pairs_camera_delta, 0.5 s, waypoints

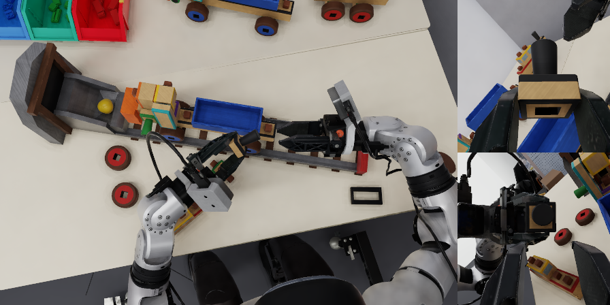R 92 -26 646, -100 1 1, 0 -58 81, 31. L 12 -13 653, 74 -66 16, 51 70 50, 31. Camera 822, 0 -23 -97

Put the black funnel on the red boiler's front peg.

R: position x=-54 y=+3 z=-1 rotation rx=-0.6 ry=+0.0 rz=+0.2 grip=-1 | L: position x=+0 y=+0 z=+0 rotation rx=+0.0 ry=+0.1 rz=+0.1 grip=-31
